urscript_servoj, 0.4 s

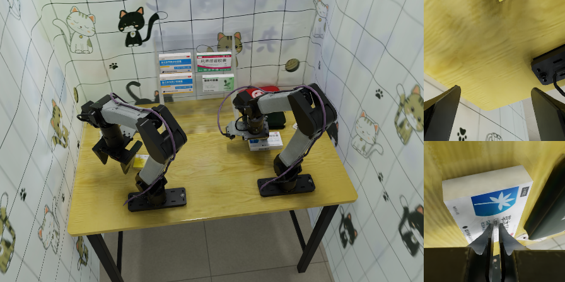R joints 28 77 36 -38 14 -60, 219 -196 34, 27 -13 -95, 96 -4 28, 6. L joints 45 66 49 -72 5 82, 99 358 103, 7 -5 -100, -59 -81 0, 87. Camera -692 134 1069, 66 -9 -74, -13 -99 0
servoj([0.4805, 1.3401, 0.6261, -0.6687, 0.2419, -1.0549]) # right
rq_move(237) # right
servoj([0.7940, 1.1554, 0.8550, -1.2642, 0.0850, 1.4237]) # left
rq_move(1) # left

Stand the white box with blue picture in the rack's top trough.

servoj([0.4992, 1.3061, 0.6735, -0.7799, 0.2476, -1.0257]) # right
rq_move(240) # right
rq_move(0) # left
